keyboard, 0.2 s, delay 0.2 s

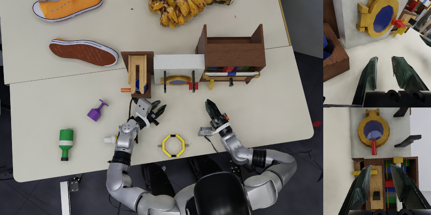R 172 1010 219, -49 1 87, 3 -100 3, 34. L 2 1051 224, 69 31 65, 72 -34 -61, 26. Camera 1106, 0 98 20, 100 0 0

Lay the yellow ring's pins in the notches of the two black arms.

R> d5 r4 s22 i4 q4 l4 L> d1 s25 k2 e1 j8
